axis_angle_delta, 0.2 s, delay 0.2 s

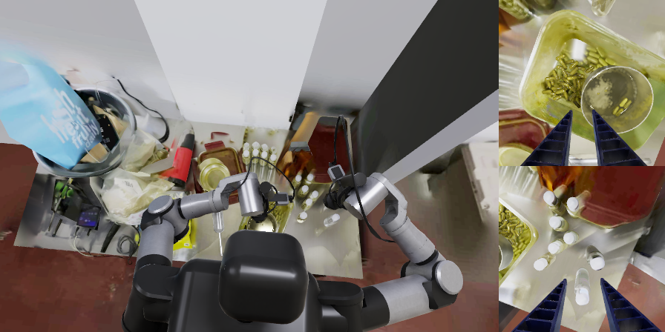R 342 -279 192, 23 11 -97, 42 -91 0, 46. L 301 -30 97, 4 -21 -98, -98 -18 0, 28. Camera 72 4 1293, 31 2 -95, 9 -100 1

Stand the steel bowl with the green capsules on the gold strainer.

right rotation: -0.70 -0.50 0.52 0.1; gripper: 4.7
left position: 0.0 0.0 -4.6; rotation: 0.68 0.71 -0.17 0.4; gripper: 2.8
